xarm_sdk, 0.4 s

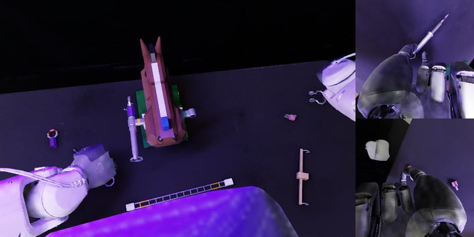R 546 -511 41, -13 -55 -82, -97 24 0, 0, tips -41 -89 187, -40 -96 192, -27 -77 97, -7 -80 92, 12 -87 82. L 403 200 32, 31 29 -90, 68 -73 0, 23, tips -46 75 188, -44 111 193, -27 81 96, -7 82 90, 12 88 79. Camera 173 13 798, 42 -6 -91, -13 -99 0
right.set_servo_cartesian([546.3, -510.6, 40.7, 179.9, -34.6, -103.6])
right.set_gripper_position(0)
right.move_thumb(-40.6, -88.5, 187.4)
right.move_index(-39.8, -95.8, 191.9)
right.move_middle(-27.4, -77.1, 97.1)
right.move_ring(-7.3, -79.7, 92.2)
right.move_little(11.9, -86.8, 81.8)
left.set_servo_cartesian([403.4, 199.9, 32.2, -179.9, -25.3, 42.9])
left.set_gripper_position(209)
left.move_thumb(-46.1, 75.2, 188.3)
left.move_index(-44.0, 111.2, 193.4)
left.move_middle(-26.7, 80.8, 96.2)
left.move_ring(-7.1, 82.0, 89.5)
left.move_little(12.1, 88.2, 79.0)

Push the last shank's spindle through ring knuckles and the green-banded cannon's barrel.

right.set_servo_cartesian([546.1, -510.7, 40.7, 179.9, -34.5, -103.6])
right.move_thumb(-40.8, -88.0, 187.8)
right.move_index(-39.7, -95.4, 191.6)
left.set_servo_cartesian([406.2, 198.9, 28.5, -180.0, -25.7, 42.9])
left.set_gripper_position(232)
left.move_thumb(-45.8, 76.0, 188.1)
left.move_index(-44.0, 111.1, 193.4)
left.move_middle(-26.6, 80.8, 96.3)
